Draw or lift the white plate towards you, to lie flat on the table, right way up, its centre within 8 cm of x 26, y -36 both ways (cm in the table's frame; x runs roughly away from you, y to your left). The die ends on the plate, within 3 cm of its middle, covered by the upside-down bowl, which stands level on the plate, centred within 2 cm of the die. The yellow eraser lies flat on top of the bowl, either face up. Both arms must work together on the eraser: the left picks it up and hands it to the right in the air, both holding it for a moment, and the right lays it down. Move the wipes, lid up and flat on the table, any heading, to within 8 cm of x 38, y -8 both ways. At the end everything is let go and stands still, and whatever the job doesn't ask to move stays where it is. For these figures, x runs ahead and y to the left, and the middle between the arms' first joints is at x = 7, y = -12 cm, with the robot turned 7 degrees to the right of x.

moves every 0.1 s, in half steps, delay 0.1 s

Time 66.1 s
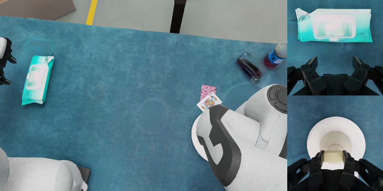C571 R569698283501600496404502528040e533558205 L376706341508600498493499400076e418561276

R493528507497500505490 L512546501502504497500
R493524507497500505490 L508534503502504497500
R494520506 L507524504505504496500
R496518507 L507520507505504496500
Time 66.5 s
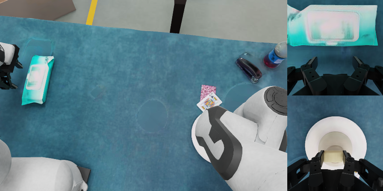C571 R569701283501600496404502528040e535557208 L378714340508600497492498400076e419564283

R496516507 L507520507505504496500
R496516507 L508520506505504496500
R496514507 L507520507505504496500
R494514506 L506516506505504496500
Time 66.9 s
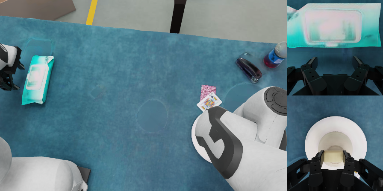C571 R569701283501600496404502528040e536557209 L378716341508600497492498400076e418565285

R494514506 L504510505
R494514506 L503504507
R494514506 L504502508
R496514507 L504500508
